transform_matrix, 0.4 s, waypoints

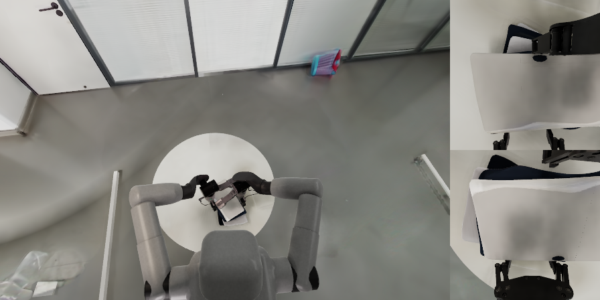R 385 -89 82, 2 -1 -100, 88 47 1, 71. L 368 76 79, -1 1 -100, -88 -47 0, 71. Camera 42 16 1321, 47 -3 -88, -6 -100 0
right matrix: -0.466 0.884 0.021 0.385 0.885 0.466 -0.007 -0.089 -0.016 0.015 -1.000 0.082; gripper: 0.071
left matrix: 0.472 -0.882 -0.007 0.368 -0.882 -0.472 0.011 0.076 -0.013 0.001 -1.000 0.079; gripper: 0.071

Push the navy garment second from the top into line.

right matrix: -0.309 0.951 0.001 0.344 0.951 0.309 -0.001 -0.109 -0.001 0.001 -1.000 0.083
left matrix: 0.313 -0.950 -0.001 0.365 -0.950 -0.313 0.001 0.049 -0.001 0.001 -1.000 0.083
